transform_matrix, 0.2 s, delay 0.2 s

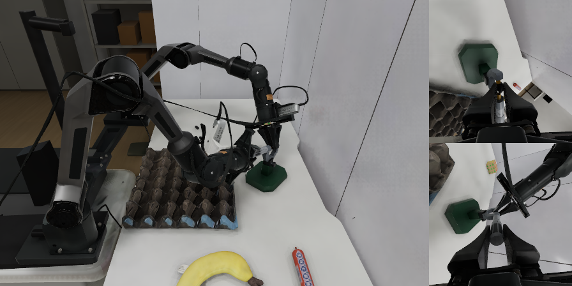R 416 -96 149, 66 69 -30, 31 12 94, 24. L 492 -19 121, 19 -55 -82, 73 -48 49, 11. Camera 285 -711 598, 3 83 -56, 100 -3 0
right matrix: -0.689 0.308 0.656 0.416 0.712 0.123 0.691 -0.096 0.132 0.943 -0.304 0.149; gripper: 0.024
left matrix: 0.661 0.727 0.187 0.492 0.685 -0.483 -0.545 -0.019 -0.306 0.489 -0.817 0.121; gripper: 0.011

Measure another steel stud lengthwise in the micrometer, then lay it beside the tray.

right matrix: -0.654 -0.370 0.660 0.417 0.325 0.651 0.686 -0.096 -0.683 0.663 -0.305 0.150; gripper: 0.017
left matrix: 0.661 0.729 0.178 0.488 0.686 -0.490 -0.538 -0.019 -0.305 0.478 -0.824 0.121; gripper: 0.000
